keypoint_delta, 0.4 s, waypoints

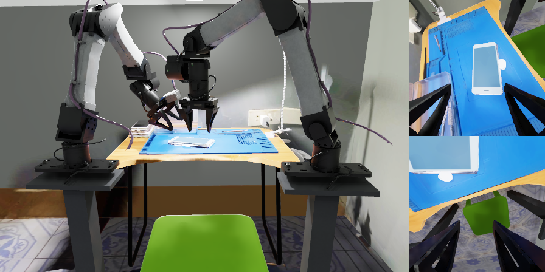R -17 219 846, 0 100 0, 95 0 -31, 55. L -108 241 1013, 71 70 -12, -30 15 -94, 89. Camera 316, 0 28 96, 100 1 0

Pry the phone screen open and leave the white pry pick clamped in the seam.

done
